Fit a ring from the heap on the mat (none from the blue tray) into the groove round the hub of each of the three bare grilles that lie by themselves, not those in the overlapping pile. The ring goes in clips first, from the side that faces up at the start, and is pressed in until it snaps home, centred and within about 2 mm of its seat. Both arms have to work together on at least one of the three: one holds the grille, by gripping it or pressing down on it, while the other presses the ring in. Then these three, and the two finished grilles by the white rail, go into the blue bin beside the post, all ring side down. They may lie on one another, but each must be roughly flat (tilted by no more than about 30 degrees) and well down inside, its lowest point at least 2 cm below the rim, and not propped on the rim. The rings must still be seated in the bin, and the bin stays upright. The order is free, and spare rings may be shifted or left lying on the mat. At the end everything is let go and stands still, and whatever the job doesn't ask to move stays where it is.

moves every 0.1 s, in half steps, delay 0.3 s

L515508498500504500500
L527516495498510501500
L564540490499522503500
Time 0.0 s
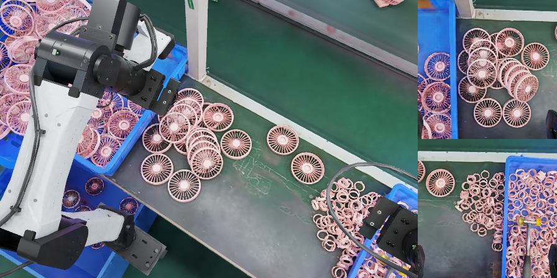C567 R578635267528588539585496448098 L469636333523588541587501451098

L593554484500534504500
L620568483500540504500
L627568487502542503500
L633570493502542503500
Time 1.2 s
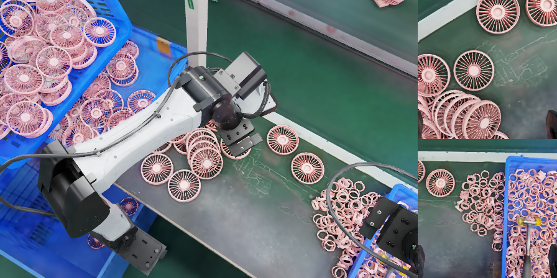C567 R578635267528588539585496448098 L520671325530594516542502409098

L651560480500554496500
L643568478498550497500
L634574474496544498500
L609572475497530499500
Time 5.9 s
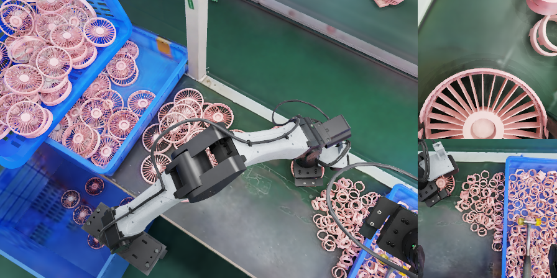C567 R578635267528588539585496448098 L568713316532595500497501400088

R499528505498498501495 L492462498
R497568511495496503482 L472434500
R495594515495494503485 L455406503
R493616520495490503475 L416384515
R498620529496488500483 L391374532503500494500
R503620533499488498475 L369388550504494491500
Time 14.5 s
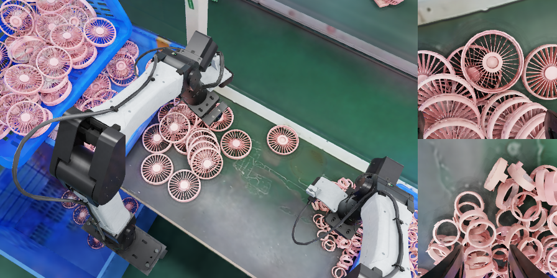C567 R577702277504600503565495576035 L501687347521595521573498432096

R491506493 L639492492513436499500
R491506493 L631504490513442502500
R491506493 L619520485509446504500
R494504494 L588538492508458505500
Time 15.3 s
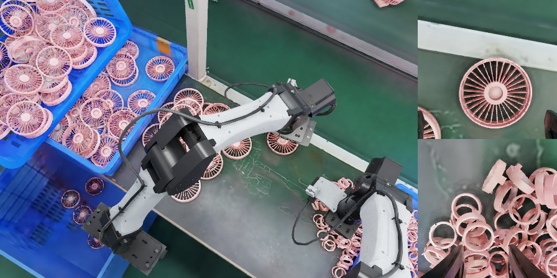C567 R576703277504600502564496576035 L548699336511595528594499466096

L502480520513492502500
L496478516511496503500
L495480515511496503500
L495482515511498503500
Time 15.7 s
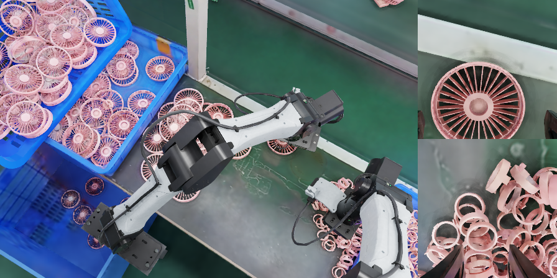C567 R576703276504600501564497576035 L551704337509596528596500470096

L495482515511498503500
L497482511508498502500
L498484508505500501500
L500486504
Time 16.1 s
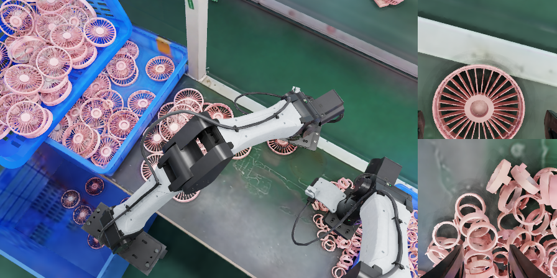C567 R576703276503600501564497577035 L550704338508595530596501471096

L500492500
L499496498
L501496497
L502496499
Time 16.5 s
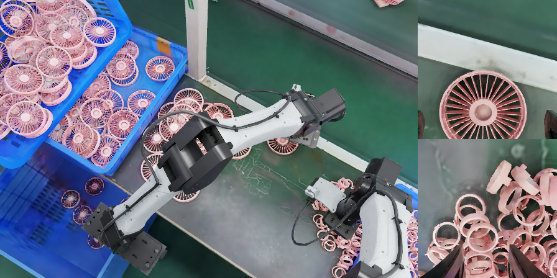C567 R576703276503600502564497577035 L550702339507594532596503472096

L502496499
L502496499
L502496499
L502496499
L502496499
L502496499
L502496499
L502496499
L502496499
L502496499
L502496499
L502496499
R498506501490500499500 L501512497
R497510499481500500500 L499528494
R497514499478500499500 L498544492
R506512499481502495500 L495556491
R509510495490504494500 L500550496
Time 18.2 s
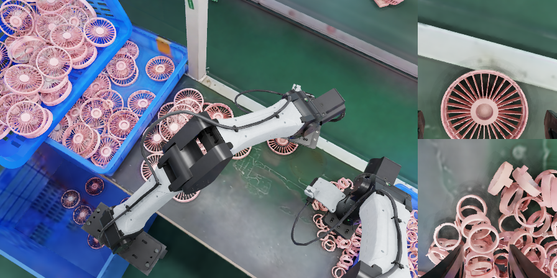C567 R575704276502600498563500577035 L550703338507594532596503472096

R511508496494504494500 L502544499
R512504497497502495500 L503534501
R511504498497502495500 L500528500
R511504498497502495500 L499526498
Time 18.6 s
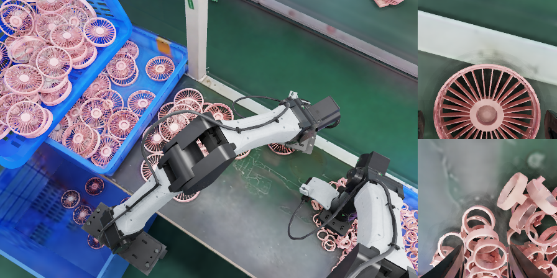C567 R574706276502600492563505577035 L549709337507594532596503471096

R511504498497502495500 L496524498
R511504498 L494526497
R511504498 L492526495
R509504499 L492524495
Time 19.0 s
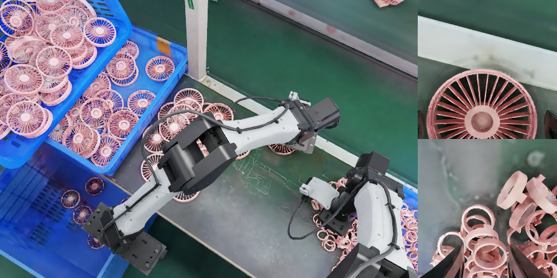C567 R574706276502600492564505577035 L550709338508594533596502471096

R507502500 L495520496
R505500501 L499514498
R504498502 L497514499
L497514499
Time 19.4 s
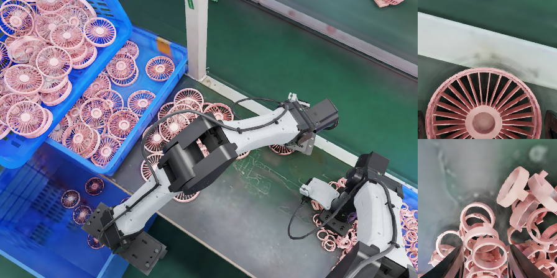C567 R575707276503599490564505577035 L550710337508594533596502471096

L496514498
L496510498
L497506499
hold
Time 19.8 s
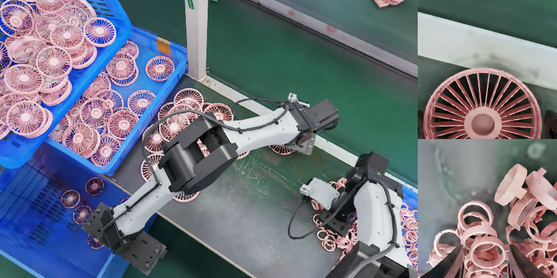C567 R575707276504599490564505577035 L550711337507594532596502471096

hold
hold
R499498503500500500484 L500500500500498500486
R499500503500500500484 L500500500500498500486
R500500500500500500492 L500500500500500500493
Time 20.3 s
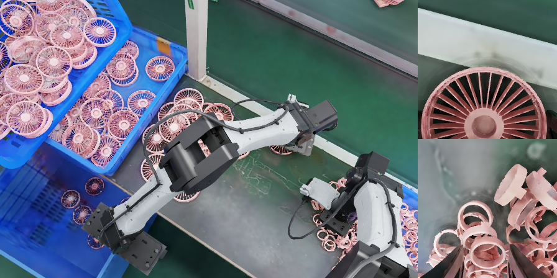C567 R575707276504599490564505577035 L549712337507594532596503471096

R499500498500500500495 L500500500501500502494
R499500498500500500495 L500500500500500500494
R499500498500500500495 L500500500500500500494
R499500498500500500505 L497480499500500500504
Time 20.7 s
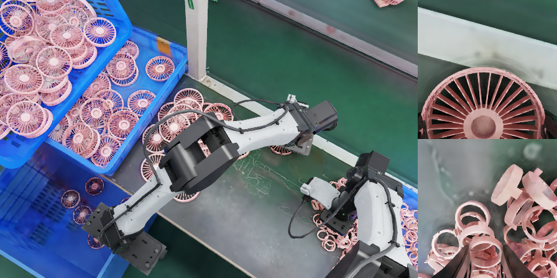C567 R575707276504599491564505577025 L549712337507594532596503472088

L492462498
R499480498 L472434500
R498460501 L453406502
R476440521 L411386515
R451428543 L382372533504502495500
R409436570503506501500 L357382550506510494500
R384448583502514503500 L350398554506518494500
R372472585506544506500 L354422547504534495500
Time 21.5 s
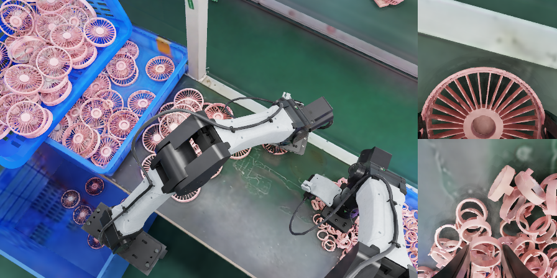C567 R573701280505600491564504577025 L539704337505595530596504472088

R372492585508570509500 L360436543505546492500
R375506583511588510500 L365442543505554492500
R380506592515598510500 L366440544508558490500
R381504601521602508500 L370440547508560490500
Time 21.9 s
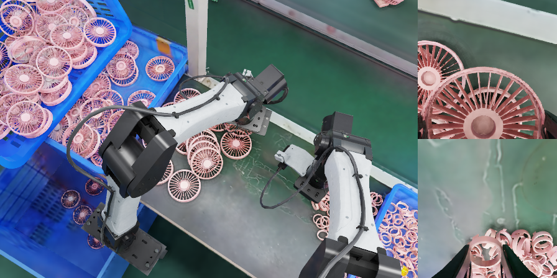C567 R554695296505600497570499571025 L512694345505596528594504467088

R381502610525604506500 L369442542509562492500
R391504606522588506500 L377448547509564492500
R400508601517570506500 L382454549508566493500
R432512577512548505500 L402458570508556493500
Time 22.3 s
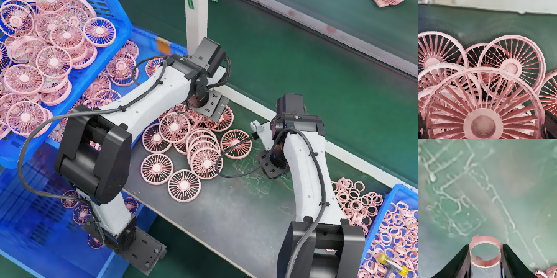C567 R534696311503600502593496535025 L486689354513596526587502450088

R454512555506532503500 L420462592508542493500
R480508528503518501500 L439482613506530494500
R494502517504512500500 L449492618504520495500
R501498509502506499500 L461492611503514494500
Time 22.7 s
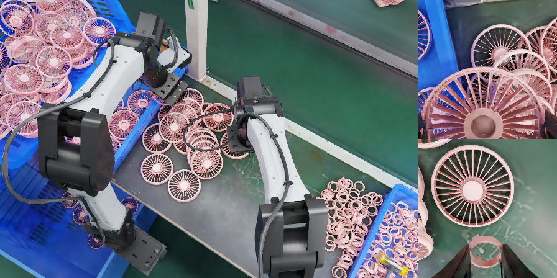C567 R518698324502600508599497511025 L466685367519595524576502435088

R501498506 L465490598503510494500
R502498508 L478484564501508495500
R502500508 L486482539501508495500
R502500508 L497480511500508496500
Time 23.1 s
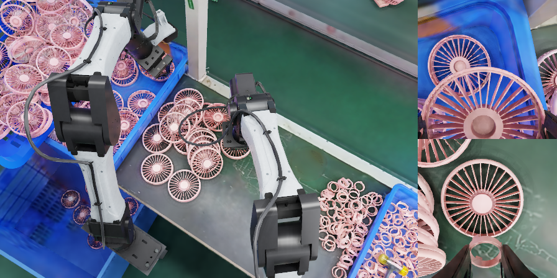C567 R517698325502600508600498506025 L457687388520595524572502431088

R501502506 L500480500501506495500
R501502506 L501480497501504495500
R500500504 L502480499503504494500
L501480502503504494500
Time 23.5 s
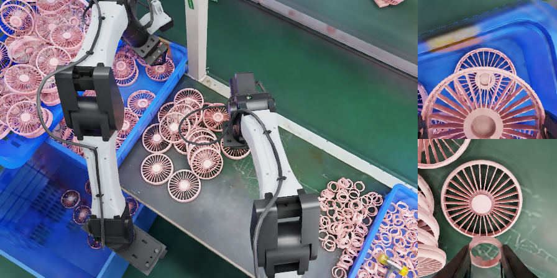C567 R517698326502600508600497506025 L456688393520595523571502430088

L501480502503504494500
L500480504504502495500
L499486503
L501492502
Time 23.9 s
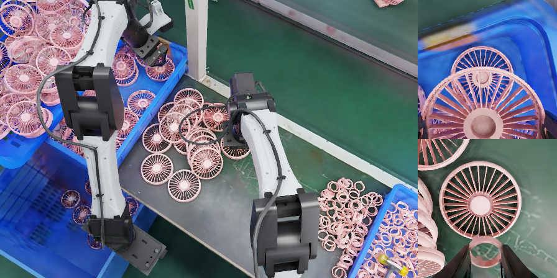C567 R517699326503600508600497506025 L456687392522595522571501429088

L501494502
L501494502
L500494500
L500496500
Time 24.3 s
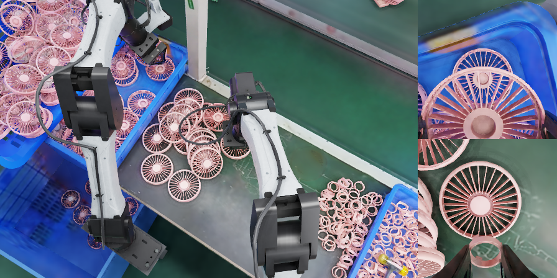C567 R517699326503600508600497506025 L456686392523595523570500429088

hold
L500496500
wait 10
R495506512493500500500 L501518502
R492512526485500498500 L500538504
R490524529479500496500 L501574509
R493540511474502495500 L501598518
R499548479472502496500 L501596521
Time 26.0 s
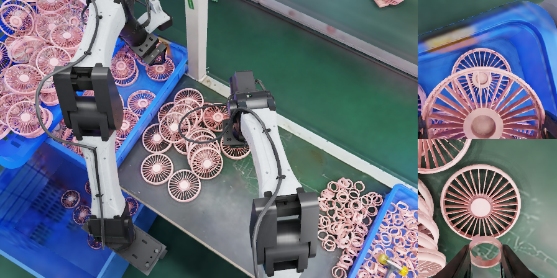C567 R517697330503600509600497506025 L456688392523595522570499429088

R501546469476502495500 L500586523507500500500
R501536467484500496500 L499572522
R500532477489500497500 L500566516
R499530479490500499500 L499550514
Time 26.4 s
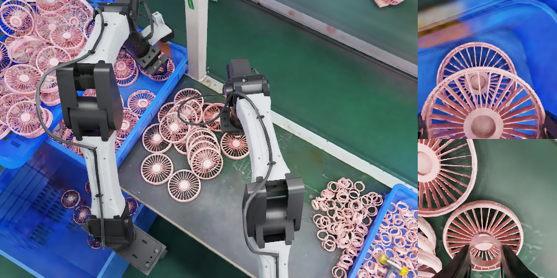C567 R516703335504600502600496505025 L456699392523595522570499429088

R497518488 L501544509
R498512492 L500544504
R498512489 L500544500493500500500
R498512489 L499546498491500501500
